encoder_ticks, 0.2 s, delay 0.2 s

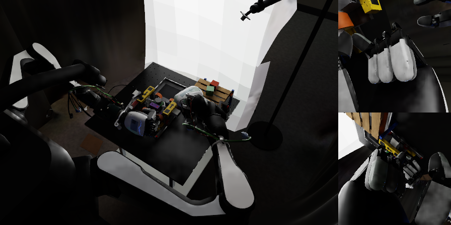R joints -9 -38 48 46 -24 -129, 387 -170 133, -25 23 -94, -67 -74 0, 50, tips 35 108 72, 37 34 78, 23 74 6, 39 72 -7, 54 70 -19. L joints 49 -76 62 44 -46 113, 385 -27 29, 45 -31 -84, -27 -94 20, 0, tips 36 -86 69, 35 -60 71, 19 -74 13, 34 -73 -1, 49 -73 -14. Camera -164 -429 899, 55 34 -77, 53 -85 0
1949,1619,2589,2572,1776,578,50,35,108,72,37,34,78,23,74,6,39,72,-7,54,70,-19,2609,1182,2753,2554,1523,3334,0,36,-86,69,35,-60,71,19,-74,13,34,-73,-1,49,-73,-14

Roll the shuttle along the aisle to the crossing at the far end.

1949,1619,2589,2572,1776,578,56,35,107,72,37,35,78,23,74,6,39,72,-7,54,70,-19,2596,1171,2786,2573,1511,3307,0,36,-86,69,35,-60,71,19,-74,13,34,-73,-1,48,-73,-14
